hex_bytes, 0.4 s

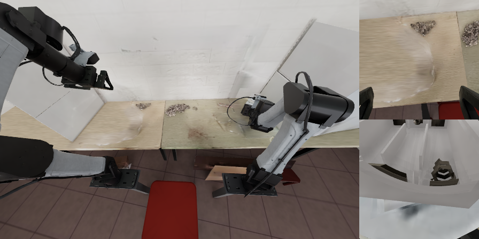R 460 515 511, 33 37 87, 93 0 -36, 66. L -337 250 379, 4 88 48, 100 0 -7, 98. Camera 569, -2 78 63, 100 2 0

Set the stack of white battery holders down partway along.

79362B6D692380A77C7EF800800800800800800000
